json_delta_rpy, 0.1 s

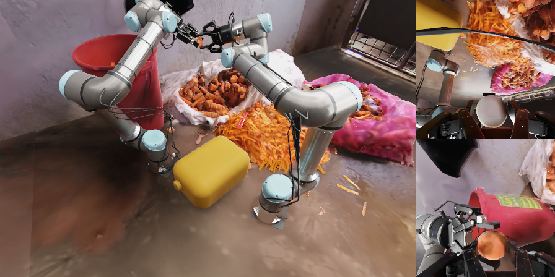R 341 219 607, -16 93 -34, 6 -33 -94, 52. L 343 227 603, 15 -84 -53, 98 17 0, 60. Camera -554 -269 980, 63 32 -71, 45 -89 0

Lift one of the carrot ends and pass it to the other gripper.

{"right": {"grip": 0.13}, "left": {"grip": 0.22}}
